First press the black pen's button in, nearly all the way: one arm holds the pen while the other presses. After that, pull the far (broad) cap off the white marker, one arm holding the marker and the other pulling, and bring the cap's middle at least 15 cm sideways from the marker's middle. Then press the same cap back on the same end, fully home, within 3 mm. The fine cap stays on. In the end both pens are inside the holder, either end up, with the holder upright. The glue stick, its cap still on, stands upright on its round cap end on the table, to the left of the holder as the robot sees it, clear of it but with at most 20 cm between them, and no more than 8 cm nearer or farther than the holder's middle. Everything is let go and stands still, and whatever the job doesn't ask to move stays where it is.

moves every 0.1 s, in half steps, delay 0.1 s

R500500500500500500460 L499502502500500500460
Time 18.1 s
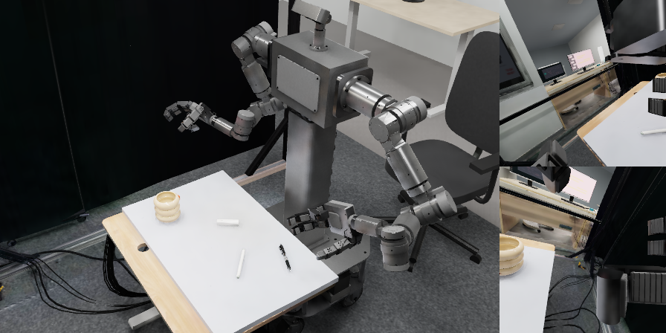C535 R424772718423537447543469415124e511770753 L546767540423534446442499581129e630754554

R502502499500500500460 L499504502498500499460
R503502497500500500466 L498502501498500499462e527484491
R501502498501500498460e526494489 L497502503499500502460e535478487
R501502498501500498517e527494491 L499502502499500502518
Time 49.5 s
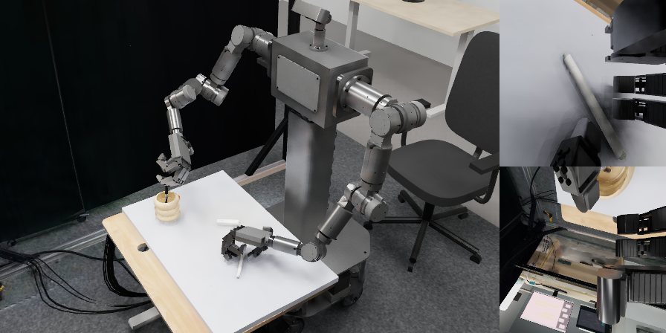C535 R417787650425566494491499600035e447746759 L493839594490598485401490505029e592764590

L496504501
L496502501
hold
L500502500
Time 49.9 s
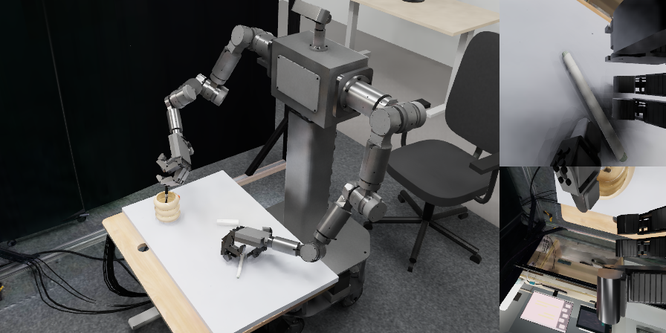C535 R417787650425566494491499600035e447746759 L493839594490598485401490505029e591764590

L500506500
L500506500
hold
L500504500
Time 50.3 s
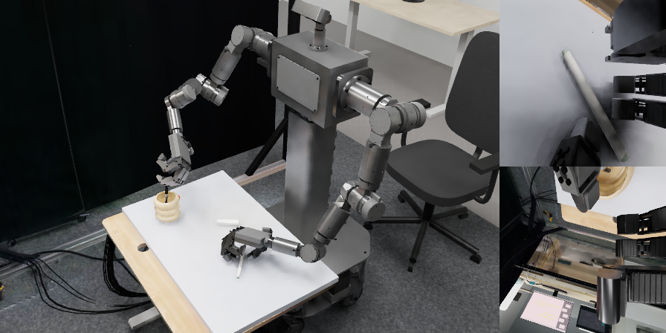C535 R417787650425566494491499600035e447746759 L493840594489598485401490505029e589763589

L500506500
L500500500
L500500500
hold
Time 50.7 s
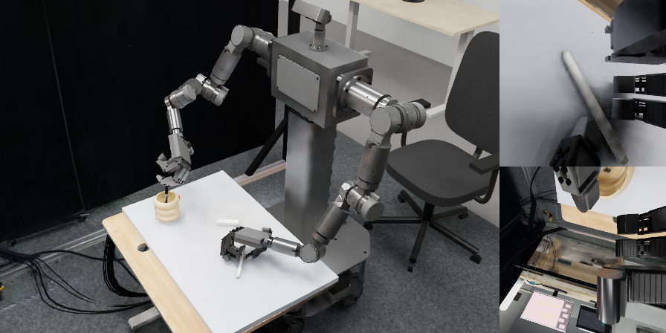C535 R417787650425566494491499600035e447746759 L492840594489598485401489504029e588763589

hold
L500504500
L500506500
L500506500500500500496
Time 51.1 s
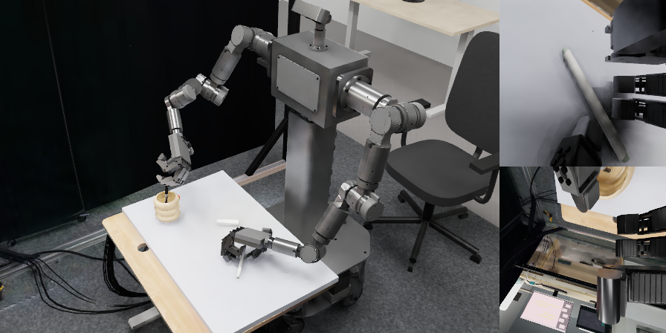C535 R417787650425566494491499600035e447746759 L493841594489598486401490505027e587762589

L500508500
L501508498500500500494
L500506500
L500506500501500498496
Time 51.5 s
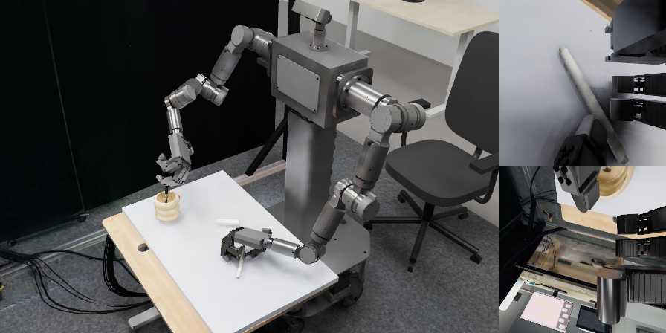C535 R417787650425566494491499600035e447746759 L492841594488598486401488505019e583760587

L501506498501500498495
L502508499
L502508499500498500496
L502506499
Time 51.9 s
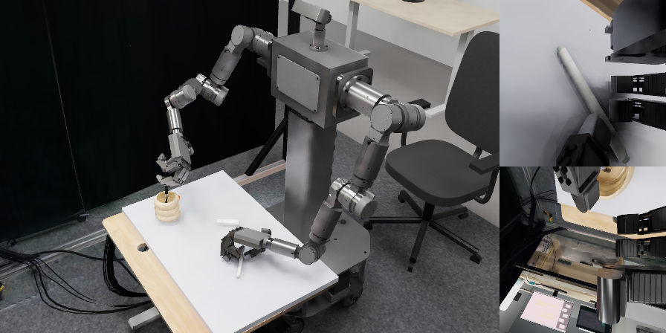C535 R417787650425566494491499600035e447746759 L491841595487598486401488505013e580758586

L502506499
L502500499499500498508
L502494499499500498508
L504476495
